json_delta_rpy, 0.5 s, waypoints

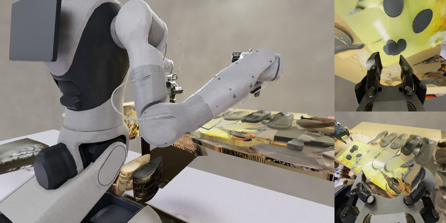R 352 -444 193, 88 37 -30, 37 -93 -5, 126. L 518 2 83, 3 -10 -99, -87 49 -8, 48. Camera -410 -588 235, 83 54 -17, 54 -84 -1

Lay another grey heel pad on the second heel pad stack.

{"left": {"position": {"x": 6.2, "y": 10.8, "z": 1.9}, "rotation": {"roll": -0.1, "pitch": -0.2, "yaw": -1.7}}}
